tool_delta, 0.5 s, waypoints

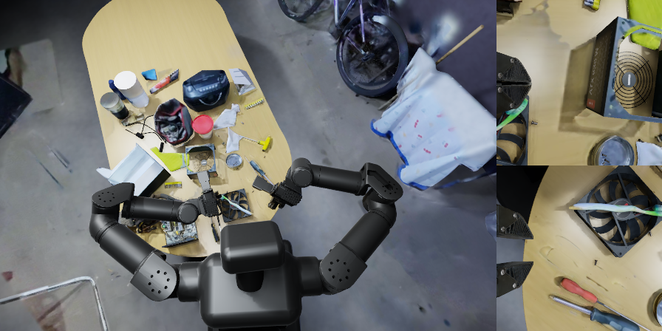R 104 1120 217, -13 99 6, 46 1 89, 29. L -179 1167 249, -10 94 33, 96 0 28, 5. Camera 1251, -1 95 32, 100 1 0

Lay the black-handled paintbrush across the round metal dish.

R500500500500500500501 L630644549479502556495
